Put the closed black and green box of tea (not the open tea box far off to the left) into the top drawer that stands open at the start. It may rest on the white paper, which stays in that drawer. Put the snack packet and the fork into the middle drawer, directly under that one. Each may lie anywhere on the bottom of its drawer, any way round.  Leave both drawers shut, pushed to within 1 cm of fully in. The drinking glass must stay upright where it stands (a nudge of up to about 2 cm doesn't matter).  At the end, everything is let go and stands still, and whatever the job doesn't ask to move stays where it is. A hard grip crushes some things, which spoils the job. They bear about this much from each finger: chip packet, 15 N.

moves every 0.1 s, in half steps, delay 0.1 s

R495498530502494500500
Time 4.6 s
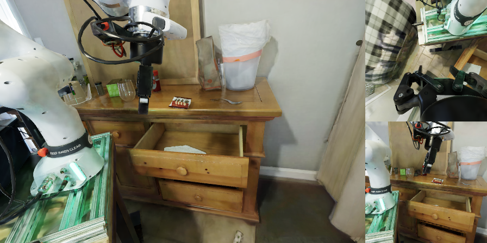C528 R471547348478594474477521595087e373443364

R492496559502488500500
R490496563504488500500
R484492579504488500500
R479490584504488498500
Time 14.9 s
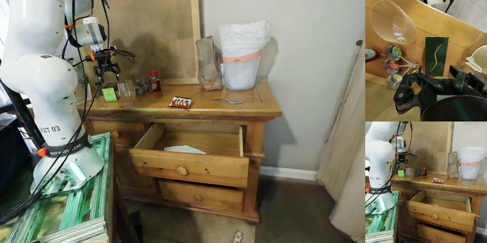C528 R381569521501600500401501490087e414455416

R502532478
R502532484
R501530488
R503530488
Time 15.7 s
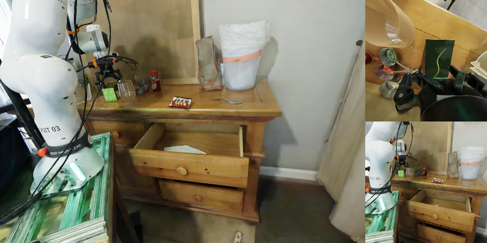C528 R382577519499600500401499489087e415457419

R499520490
R499514490
R499508490
R499504490
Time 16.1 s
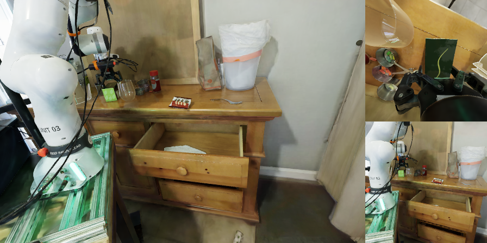C528 R382579519499600500401499489087e416458420

R499504490
R501502490
R501500492
R503498494
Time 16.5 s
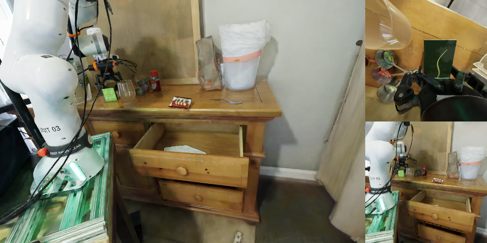C528 R381580519500600500400500491087e416458420

R502496496
R504494496
R504494496
R504496498
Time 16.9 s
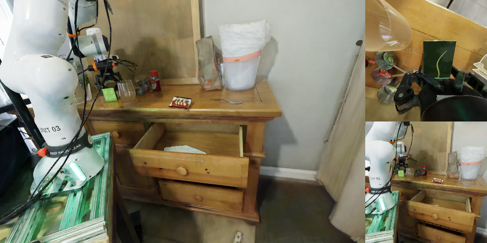C528 R381580518500600500400500492087e416458420

R502498498
hold
hold
hold
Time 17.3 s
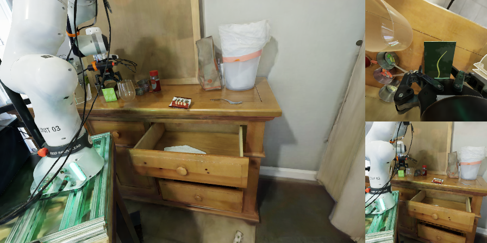C528 R382580518501600500400501492087e415457419

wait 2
R498500500498498502460
R498500500498498502460
R498500500498498502460
R498500500498498502460
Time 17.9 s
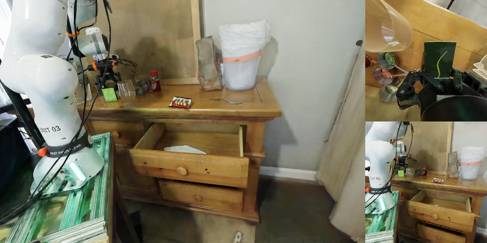C528 R382580518501600500400501492071e415457419

R498500500498498502460
R498502500498498502460
R498502500498498502460
hold
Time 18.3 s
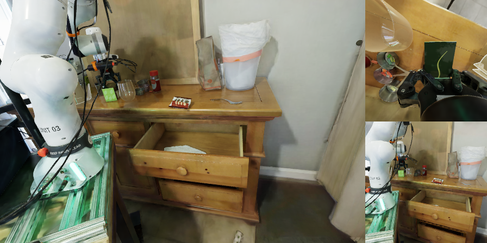C528 R382580518501600500400501492067e415457419

hold
hold
hold
R498476500
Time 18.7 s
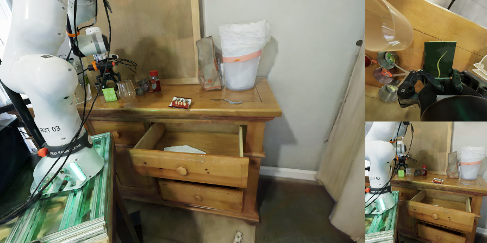C528 R382580518501600500400501491067e415457419

R498450500
R498416502
R500386502
R502366498
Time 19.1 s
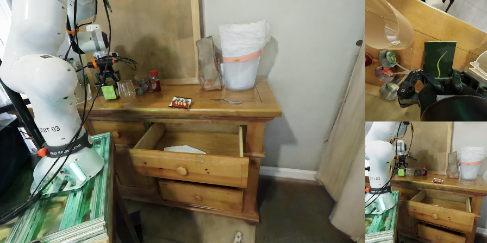C528 R381575519499600499400499491067e415456417

R503358494
R503364492
R505372492
R505412492
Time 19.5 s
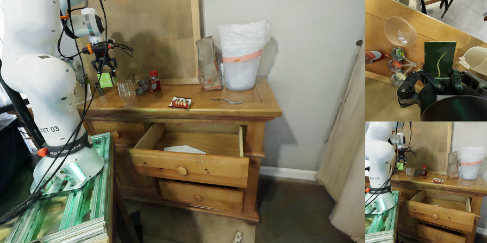C528 R381556519499600499400499491067e412451411

R505448492
R505478494
R503492494
R502494496
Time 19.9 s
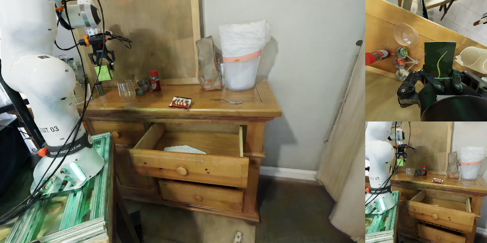C528 R381548519500600499400500490067e410449407

R502494496
R500494496
R500494496
R500494496
R500494496
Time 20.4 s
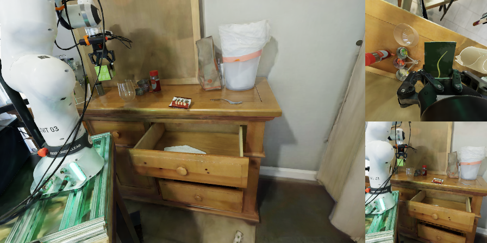C528 R382548519499600499400499491067e411449407

R502496496
hold
hold
hold
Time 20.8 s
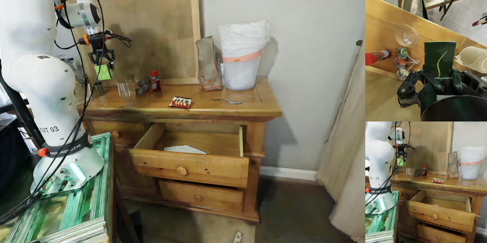C528 R382547518500600499400500491067e410448407

hold
hold
hold
hold
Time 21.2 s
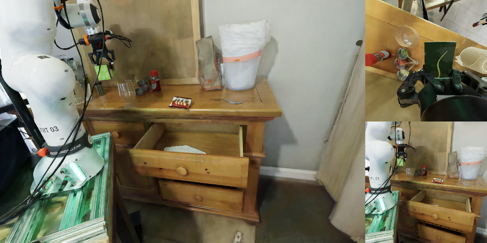C528 R382547518500600499400500491067e410448406

hold
R519490490502502500490
R536480478502504500490
R560470464502506500490
R573464455
R563468458
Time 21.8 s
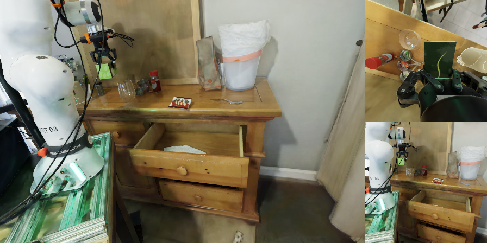C528 R387545515499600499400499494067e409446402

R563472450502502496490
R564476446502504496490
R555482451
R562484446502504496490
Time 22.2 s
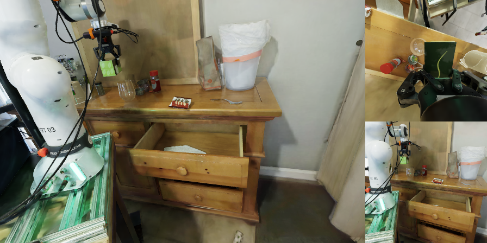C528 R396541508499600499400499497067e406442394

R566488442
R562490448502502498490
R566494444502502498490
R566496440504504498490
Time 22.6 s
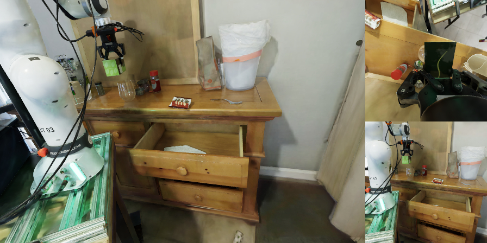C528 R405540500499600498400499500067e400440386

R566498440
R569498437504504496490
R571498437504504496490
R571498435506504497490
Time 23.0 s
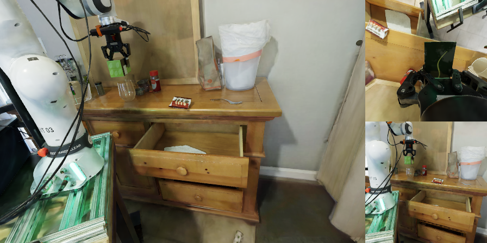C528 R415540490499600497400499503067e395439379

R551496455506502499490
R553498455506502499490
R555498453
R566500448504502498490
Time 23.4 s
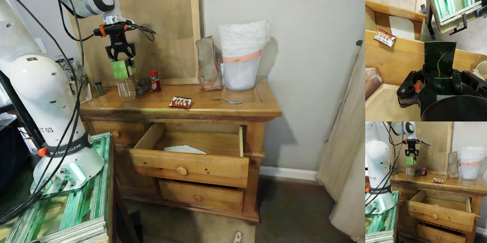C528 R424540481499600498400499506067e391439373

R552500461
R554502461504502498490
R557502457
R565504450506502499490
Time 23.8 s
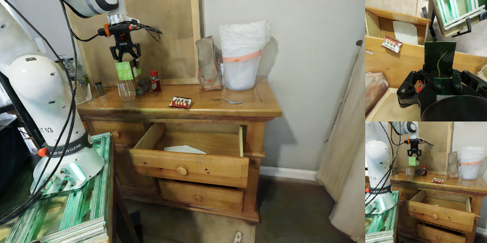C528 R432541473499600497400499509067e388439369

R552502463506500499490
R554504461506502499490
R558504460504502498490
R567506452504504498490
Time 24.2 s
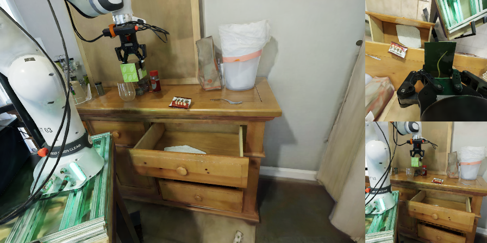C528 R441542465499600498401499512067e386440366

R556504465
R558506464504504496490
R562508462502504496490
R573510453502504496490
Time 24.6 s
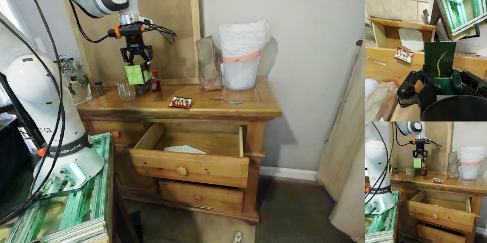C528 R449543457498600499401498517067e385440364

R562508464
R566510460501502494490
R570512459501504494490
R581514450499504494490
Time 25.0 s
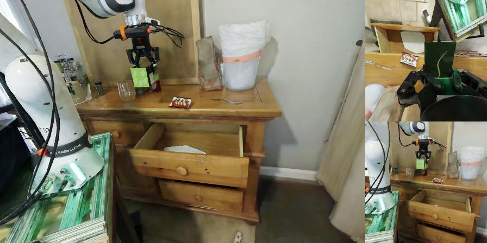C528 R457545451497600500402497521067e385440364

R568510461499502494490
R570512459499502494490
R574514459499502494490
R585518452497504494490
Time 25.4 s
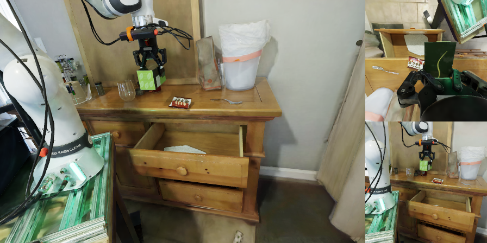C528 R465547444498600501403497526067e386440364

R570516463
R574520463496502496490
R578522462496502496490
R587524453496502496490
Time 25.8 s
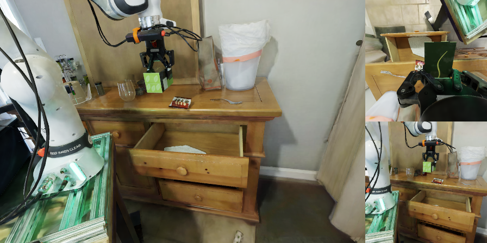C528 R473548437498600501405498530067e387439365

R574520463
R576520461496500498490
R580520462496502498490
R593520455496504498490
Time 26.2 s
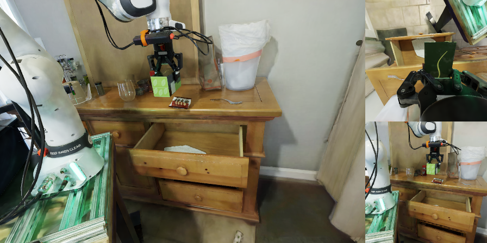C528 R482551430499600501406498534067e391439366

R580516468
R584522466496502498490
R586530464496502498490
R595536457496504498490
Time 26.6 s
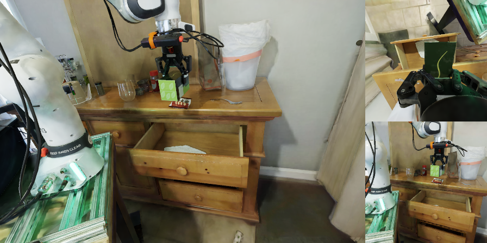C528 R490553423499600502408498538067e395438368

R580530468
R577546474494500497490
R575560477494500497490
R574566479494500497490
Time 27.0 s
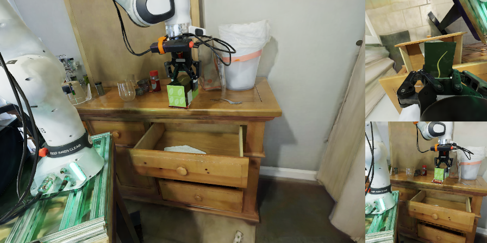C528 R499558417499600502410498543067e403438370

R568582485494498499490
R561594492494496499490
R552590499494494497490
R544596506494494497490
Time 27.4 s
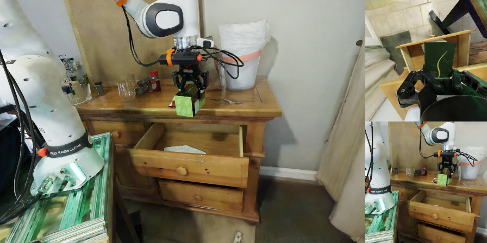C528 R504569414499600502411498545067e413439373

R537598510494494497490
R533590511494494497490
R531596513494494497490
R529600515496496498490
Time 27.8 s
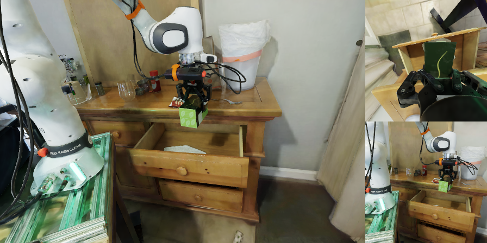C528 R506580415499600502410498544067e422441377

R526592517
R526598519
R526602519
R526590519494498497490
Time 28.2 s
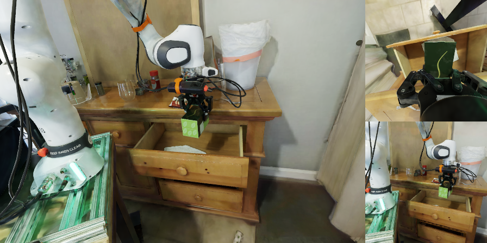C528 R507592416499600502410498543067e431445380

R524596519
R524602519
R522590516
R521598514
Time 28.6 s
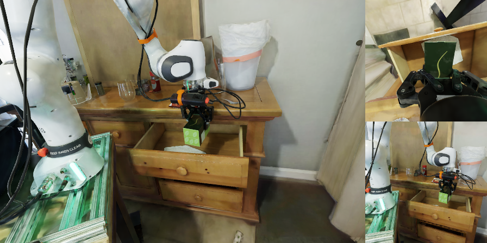C528 R507603417499600501410499544067e441450383

R521604514
R521592512
R519600512
R517604512496496498490
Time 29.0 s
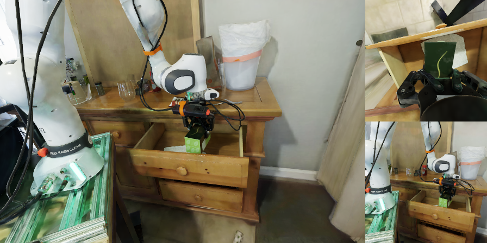C528 R508615417499600501410499544067e449456387

R517592512496496498490
R515592512496496498490
R515584512496494498490
R515578510496494498490
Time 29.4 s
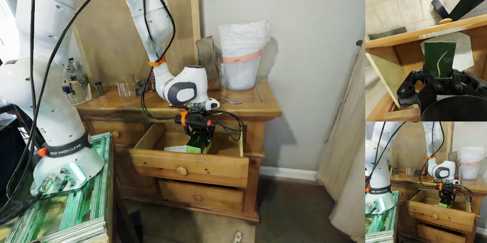C528 R508625417499600501410498544067e456463390

R515570510496496498490
R515558510
R513550509496496496490
R511546509498494496490
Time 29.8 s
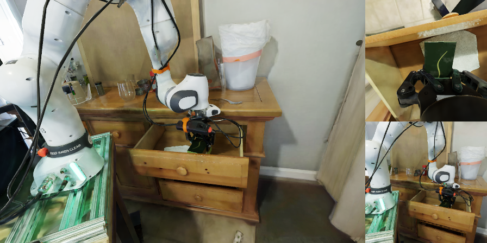C528 R509633417498600501410498544067e461469392

R509544509498494498490
R509544509496496498490
R509544509496496498490
R509544509496496498490
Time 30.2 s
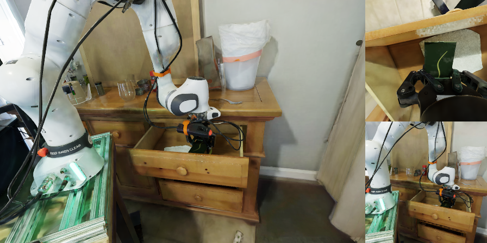C528 R509636417498600501410498544067e462472393

R507540507496494498490
R507534507496494496490
R507528507498494496490
R507524507498496498490
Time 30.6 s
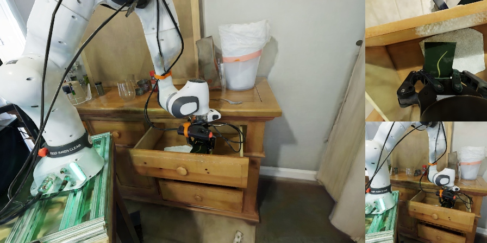C528 R509638417499600501410498544067e464473394

R507522507
R507522507
R505520507
R504516504
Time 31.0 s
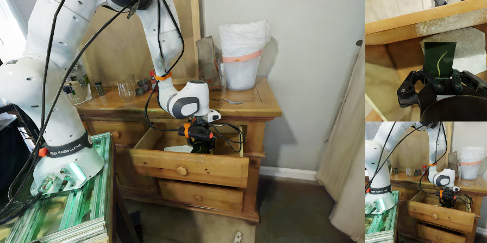C528 R510639418499600501410499543067e464475394

R502510502
hold
hold
hold
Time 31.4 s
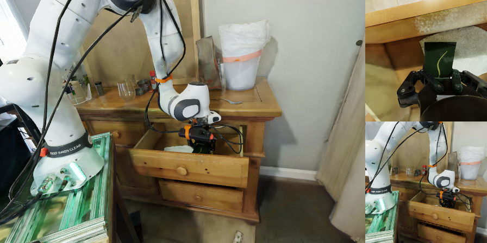C528 R510641418499600500409499542067e465476395

hold
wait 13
R498498500500500500520
R498498500500500500520
R498498500500500500520
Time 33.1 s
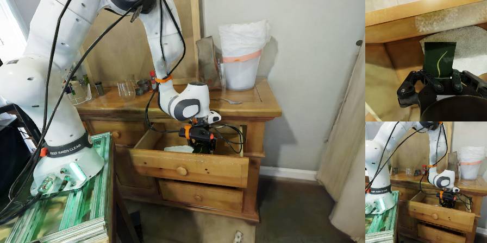C528 R510641418499600500409499542071e465476395

R498498500500500500513
hold
hold
hold
